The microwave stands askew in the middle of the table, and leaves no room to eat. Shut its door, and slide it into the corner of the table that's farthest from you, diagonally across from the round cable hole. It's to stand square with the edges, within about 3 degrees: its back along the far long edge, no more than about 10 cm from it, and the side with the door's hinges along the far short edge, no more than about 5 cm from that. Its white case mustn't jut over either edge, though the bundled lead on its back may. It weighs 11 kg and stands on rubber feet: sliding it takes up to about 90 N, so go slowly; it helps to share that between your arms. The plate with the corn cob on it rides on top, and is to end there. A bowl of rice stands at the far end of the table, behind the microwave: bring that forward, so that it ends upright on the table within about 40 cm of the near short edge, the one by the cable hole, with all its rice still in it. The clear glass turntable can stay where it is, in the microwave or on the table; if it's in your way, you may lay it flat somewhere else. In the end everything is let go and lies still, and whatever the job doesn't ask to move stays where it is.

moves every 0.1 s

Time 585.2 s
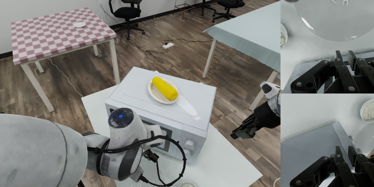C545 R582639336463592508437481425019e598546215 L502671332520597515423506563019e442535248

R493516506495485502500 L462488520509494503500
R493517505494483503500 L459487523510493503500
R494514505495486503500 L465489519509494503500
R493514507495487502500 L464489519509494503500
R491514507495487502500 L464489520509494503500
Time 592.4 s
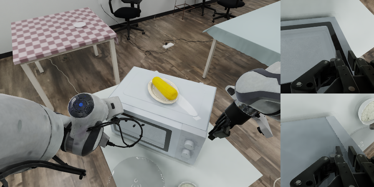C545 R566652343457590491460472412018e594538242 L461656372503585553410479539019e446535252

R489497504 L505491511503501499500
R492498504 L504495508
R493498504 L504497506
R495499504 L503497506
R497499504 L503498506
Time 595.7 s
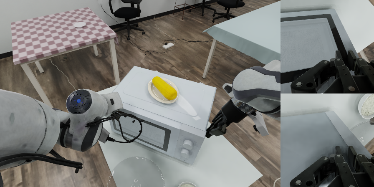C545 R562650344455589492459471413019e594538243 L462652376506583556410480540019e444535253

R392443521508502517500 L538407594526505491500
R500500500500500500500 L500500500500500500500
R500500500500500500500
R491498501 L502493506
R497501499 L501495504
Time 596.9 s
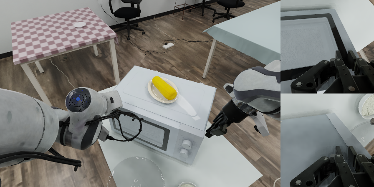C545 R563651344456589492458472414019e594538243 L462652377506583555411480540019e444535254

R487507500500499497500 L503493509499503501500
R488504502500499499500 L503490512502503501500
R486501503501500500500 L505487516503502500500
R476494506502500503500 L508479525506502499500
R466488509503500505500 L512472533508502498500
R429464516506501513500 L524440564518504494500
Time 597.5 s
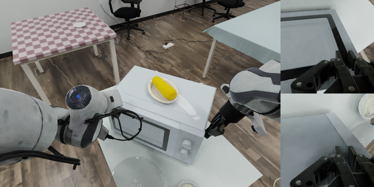C545 R562651344457590492458472414019e594538243 L462652377506584554411480541019e443535253

R392440523509502521500 L536408596528505491500
R393440523509502520500 L536408595528504491500
R500500500500500500500 L500500500500500500500
R500500500500500500500 L500500500500500500500
R485495504 L501502498
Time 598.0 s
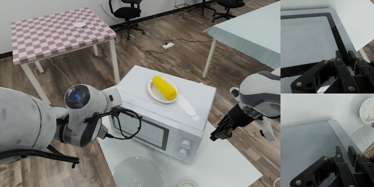C545 R567653343455589494456472415019e594538241 L461651378506583555411480541019e443535254

R471491507500496500500 L501502498
R480495504 L501502498
R492499502 L501502498
L501502498
L501502498
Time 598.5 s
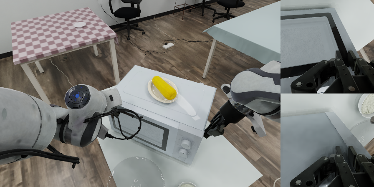C545 R561651344455589493458472414019e594538242 L462651378506583555411480541019e443535254

L500501498
hold
hold
hold
hold
hold
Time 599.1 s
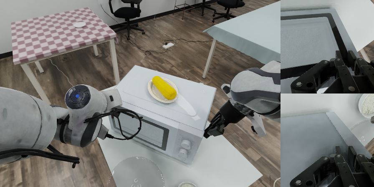C545 R561651344455589493457472414019e594538243 L462651378506583555411480541019e443535254

hold
hold
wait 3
R501502497500499499500 L495510498499501501500
R504505495500499498500 L491522495498502502500
R497503498 L495517504499502501500
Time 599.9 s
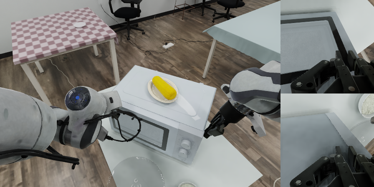C545 R561651344455589492458471414019e593538243 L461654376506584554411480542019e443535254

R489501502501500499500 L500509516501502500500
R485499503 L505499523503502499500
R483496504502500501500 L507492526504502499500
R473490508503501503500 L509485530506502498500
R463484511504501505500 L512478535508502497500
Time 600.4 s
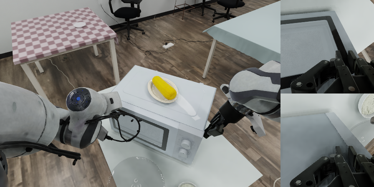C545 R561651344456589492458471414019e593538243 L461655378506584555412479543019e443535258

R426460518508502512500 L526444567518503492500
R390436526511503520500 L539410599528504488500
R390436526511503520500 L539410599528504488500
R500500500500500500500 L500500500500500500500
R500500500500500500500 L500500500
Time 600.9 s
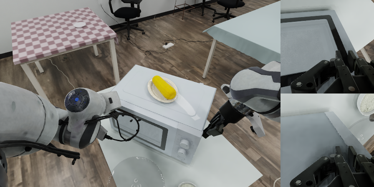C545 R560651344453588492458470415019e593538244 L460654379507583556412479542019e443535258

L498501502
R498498501 L499497506
R498499500 L498497506
L498498506
L498498506
L499498506
R494497501501500498500 L500498514501502500500
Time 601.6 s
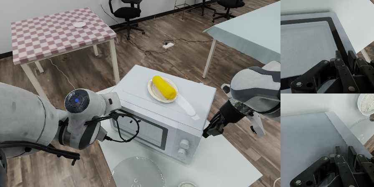C545 R560651344453588492458470415019e593538244 L460654379507583556412479542019e443535258

R489495503501501496500 L500499522500503500500
R486494504502501497500 L502498524501503500500
R483492506502502498500 L504497524501504500500
R473487509503502500500 L511488531505504498500
R463481511504502502500 L516478540508504497500
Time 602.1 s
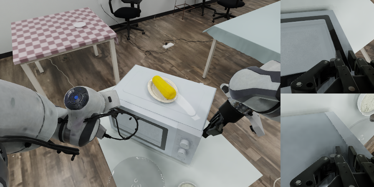C545 R560651344454588492457470415019e593537244 L459654381507583556412478543019e442535259

R427460518507503509500 L530445572518505493500
R391439524510503517500 L544412604528506489500
R392439524510503517500 L544412603528506489500
R500500500500500500500 L500500500500500500500
R500500500500500500500 L500500500
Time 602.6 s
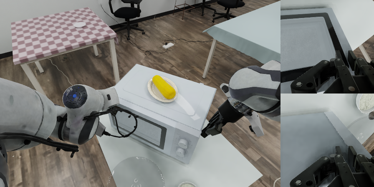C545 R559651344453588492457469415018e592537244 L459652383507581558412478542019e441535260

L496504499
R497498501 L496504499
R498499501 L497504499
L499504499
L501504499
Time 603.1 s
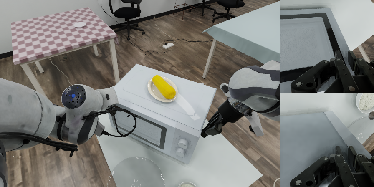C545 R559650344453588492457469415018e592537244 L458652383507581558412478542019e441535260

L501504499
R502504498501501497500 L502514494497504501500
R505509496501502494500 L503524489494506502500
R498507500502503495500 L506519498496506501500
R490505503502503495500 L510509510498504501500
R487501505502503497500 L510498517501503500500
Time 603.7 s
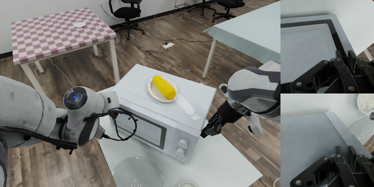C545 R559651344454588492456470415018e592537244 L460657382509584554414479546019e440536263

R483498506503502498500 L509491521503502500500
R474492510504502500500 L509484526506501499500
R464486513505503502500 L514475534508501497500
R429461522509504509500 L530443566518502493500
R394436531513505517500 L546411597528504489500
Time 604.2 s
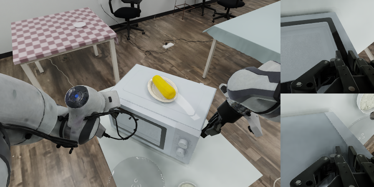C545 R559651344454589492455469416018e592537244 L460657383508584554414478547019e440536264

R394436531513504517500 L546411597528504489500
R500500500500500500500 L500500500500500500500
R500500500500500500500 L500500500500500500500
R495497503 L498505498
R490495504 L498504499
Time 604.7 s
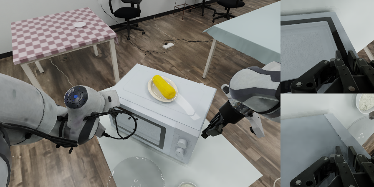C545 R559651344453588492455468417018e591537244 L460656383509583555414478546019e440536264

R494497503 L498504499
R498498502 L498503499
L499502500
hold
hold
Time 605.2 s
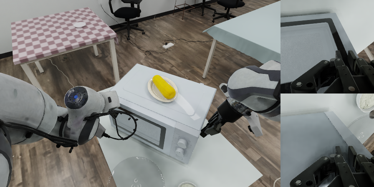C545 R558650345453588492455469416018e591537244 L460657383509583555414479546019e440536265

hold
hold
hold
hold
hold
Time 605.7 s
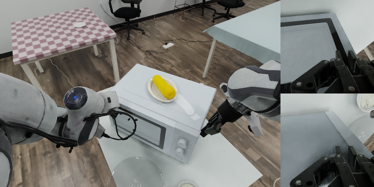C545 R558650345453588493455469416018e591537244 L459657383509583555414478546019e440536265

hold
hold
hold
R491496501502500499500 L504493509501501500500
R483492504503501498500 L508486519502502500500
R474487507504501499500 L512478527504502499500
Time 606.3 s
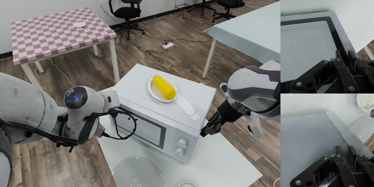C545 R558650345454588493453469417019e592537243 L460656384509583556415477547019e440536265

R464482510505500501500 L516473534506502498500
R429462517508501509500 L532439565517503494500
R394442523510502516500 L548406597527504490500
R394442523510502517500 L548406597527504490500
R500500500500500500500 L500500500500500500500
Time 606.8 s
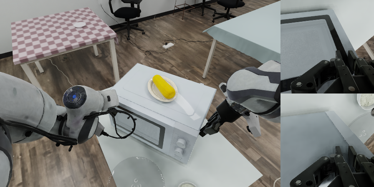C545 R557650345454588495452470418019e592537242 L459655386509581557415476548019e439536265

R500500500500500500500 L500500500500500500500
L497505497
L497505497
L498504497
L498502499
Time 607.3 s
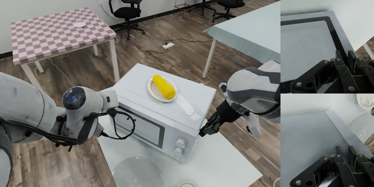C545 R557650345453588495452470418019e592537242 L459656385509581557415476548019e439536265

hold
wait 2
R497498502500499498500 L501497506498500500500
R493497504501499496500 L504493511497501499500
R490495505501499497500 L508490515
R486493506502499497500 L512488517499501498500
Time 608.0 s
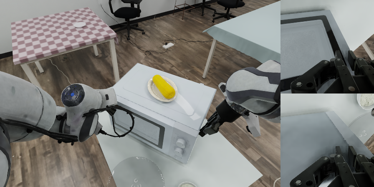C545 R557650345455589495452471417019e592537242 L457654387509582557416476548019e439536265

R477488509503500500500 L518484521502501497500
R467483512504500502500 L522476528505501497500
R433464520507501509500 L540443559516502494500
R399445527510502515500 L558409589526504491500
R399445527510502515500 L558410589526504491500
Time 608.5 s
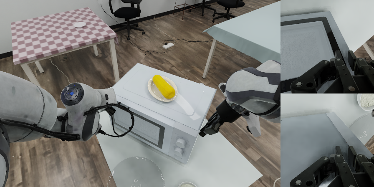C545 R557650345455589495451471418019e592537242 L457654387509582557416475549019e439536265

R500500500500500500500 L500500500500500500500
R500500500500500500500 L500500500500500500500
L501503497
L501503497
L501502498
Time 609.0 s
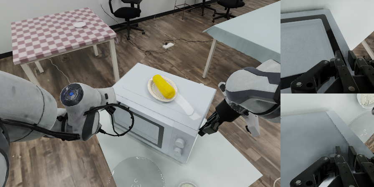C545 R556649345454589496451471418019e592537241 L457653388509581558416475548019e439536265

hold
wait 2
R494497503 L506493508499501499500
R487493506501500498500 L510487516498501498500
R477489509502501500500 L515480523500501498500
R468484512503501502500 L519474529502502497500
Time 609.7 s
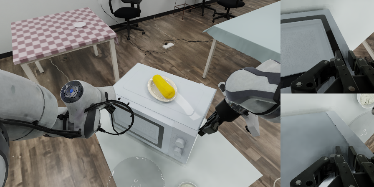C545 R556649345455589496451471418019e592537241 L457653388509582556417475550019e439536265

R434465519507501508500 L542443555514503495500
R399446526510502514500 L563412583524504493500
R399446526510502514500 L563413582524504493500
R500500500500500500500 L500500500500500500500
R500500500 L500500500500500500500
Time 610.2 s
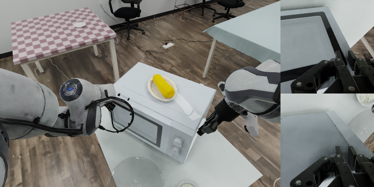C545 R555649346454589496450470419018e592537241 L457651390510581559417474550019e439536265

L505500500
L505499501
L505499501
L504499501
L504499501
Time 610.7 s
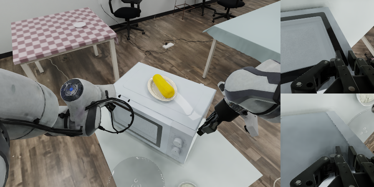C545 R555649346454589496450470419018e592537241 L457651390510581558419473551019e439536265

L504499501
L504499501
L504499501
L503499501
L503499501
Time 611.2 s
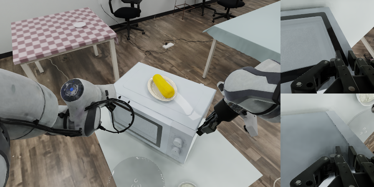C545 R555649346454589496450471418018e591537241 L457651390509581558417474550019e439536265

L503498502
L503498502
R502509495500501498500 L502511498497501499500
R504518490500502496500 L501520494493502499500
R504517490500502496500 L500522494493502498500
R497512496500502497500 L503515503495503499500
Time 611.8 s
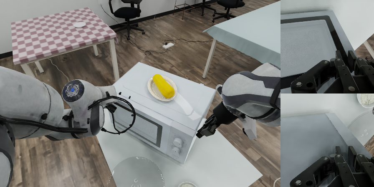C545 R555652344455589496450471418018e591537241 L458654389510582556417476550019e440536267

R490503503 L506504514498503500500
R488497507501502500500 L505496518500502500500
R500500500500500500500 L500500500500500500500
hold
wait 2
R493496504501501500500 L503493508
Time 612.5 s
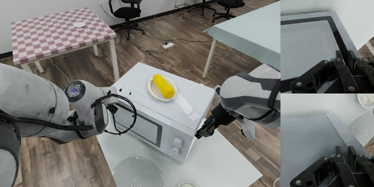C545 R554652344456590497450472418018e591537241 L459655389511583555418477552019e441537268

R486491508501502500500 L507487517501501499500
R478485512503502502500 L510479526503501499500
R469479517504503503500 L514471534506501498500
R437455529509504510500 L529440565516500496500
R405431541513505516500 L543408597526500494500
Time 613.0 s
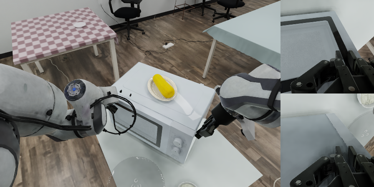C545 R554652344456590497449472418018e591537241 L459655390511583555418476552019e440537268

R405431541513505516500 L543408596526500494500
R500500500500500500500 L500500500500500500500
R500500500500500500500 L500500500
R493495505
R488492507
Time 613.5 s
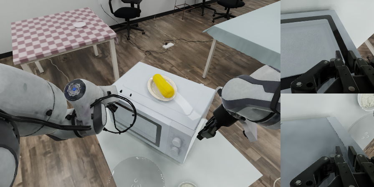C545 R555652343457590497449473418018e592537240 L459654390511582556418476551019e440537268

R491494505
R494496504
R495496503500502502500
R496497503500502502500
R496497503
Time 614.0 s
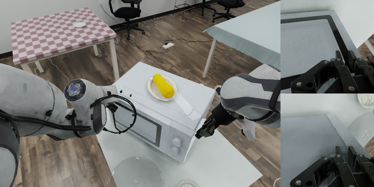C545 R554651344456590497450473418018e592537240 L459654390511582556418476551019e440537268

R498498502
hold
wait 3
R493496504500502499500 L504494508500501499500
R486492507500503499500 L507487516500502499500
R477487511502503501500 L510480525502502499500
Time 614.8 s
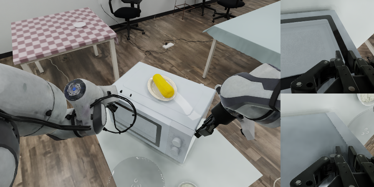C545 R553651345455589498448472419018e592537240 L459654390511583555418476552019e440537268

R469481516504502502500 L514473533504502498500
R437459527508503508500 L528442564515502497500
R405436539513504514500 L543411595525502496500
R500500500500500500500 L500500500500500500500
R500500500500500500500 L500500500500500500500
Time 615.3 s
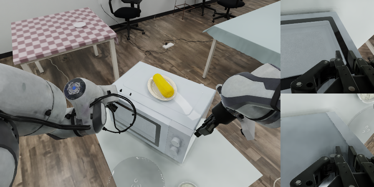C545 R553650345454589499446471421018e592537240 L460654390511583555418476552019e440537268

R502502499 L499495505
L495496504
L494497504
R502502499 L494497504
R502502499 L494497504
R503507496500499498500 L485504505498501500500
R504512492499498496500 L477511506496502500500
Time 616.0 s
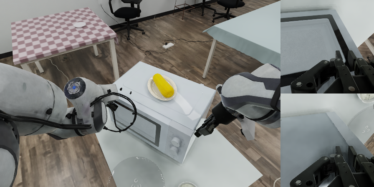C545 R553650345454589499446471421018e592537240 L458653391511582556417476551019e440537268

R497509497500499497500 L484509512497503500500
R490506502 L499506516498503500500
R488502506501499498500 L507500518499502499500
R488499507501500499500 L509498515500502499500
R479492512503500501500 L515489522503502499500
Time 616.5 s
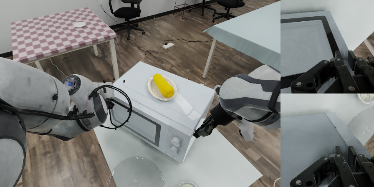C545 R552651344455589499446472420019e592537240 L455654394511583555418477552019e441537270

R471486516504501502500 L520481530505503499500
R439460530509502509500 L540449558513503497500
R408433543514504515500 L560417586521504495500
R408433543514504515500 L560417585521504495500
R500500500500500500500 L500500500500500500500
R500500500500500500500 L500500500
R499498502 L502499500
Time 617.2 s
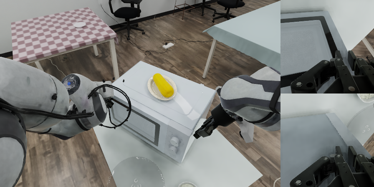C545 R552652344454589500445471422018e592537240 L455653395511582556418476552019e441538270

R497497503 L503498501
R498497502
R499498501
hold
hold
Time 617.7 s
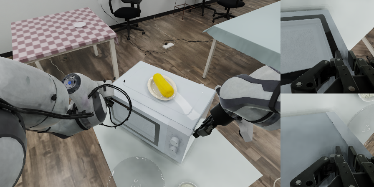C545 R552651345454589500446472421018e592537240 L455652396511582556418475552019e441538270

R492494505500500499500 L506495506499503499500
R485490509501501498500 L512490513498505498500
R478485513502501499500 L518483520500505498500
R469479517503501501500 L524476527503505498500
R438456529508502507500 L549450551512505496500
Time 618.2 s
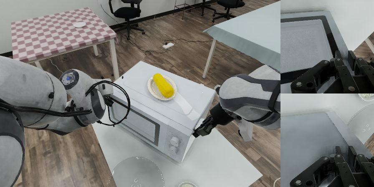C545 R551651345454589500445472421019e592537240 L455653396513584553419478554019e440537270

R407433542513503513500 L575424576520506494500
R407433542513503513500 L575424576520505494500
R500500500500500500500 L500500500500500500500
R500500500 L500500500
R497498502 L500501499
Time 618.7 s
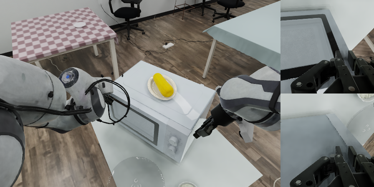C545 R552651344454589500444471422019e592537240 L455651397513584553419478554019e440537270

R494496503
R496497502
R498499501
hold
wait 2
R502505496499502498500 L502513493499502500500
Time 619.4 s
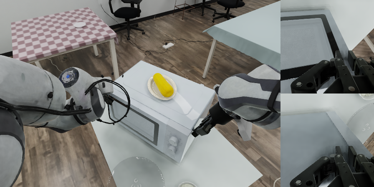C545 R551650345454589500445472421019e592537240 L455651397513584553419478554019e440538271

R504510492498502496500 L503524487498504500500
R497508497499502497500 L508521495499504500500
R491505502500502498500 L512513505500504500500
R489501505 L511502513502502500500
R486498508501501499500 L509495517504501500500
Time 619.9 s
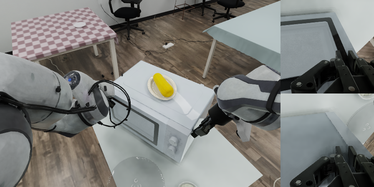C545 R550651345454589500444471423019e591537240 L457656396515585551421480557019e441538273

R500500500500500500500 L500500500500500500500
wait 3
R494496504501500499500 L504494508502501500500
R488491508 L509488515503501500500
R480485513503501500500 L514481523505501500500
R471479518504501501500 L518474531507501499500
R441456532509503507500 L539445559515501497500
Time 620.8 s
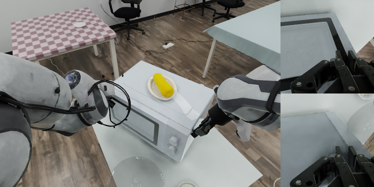C545 R550651345455589500443471423019e591537240 L457655396515585551421479558019e441538273

R411433546514504512500 L559415588523501494500
R412433545514504512500 L559416587523501494500
R500500500500500500500 L500500500500500500500
L500500500
R497498502 L502494505
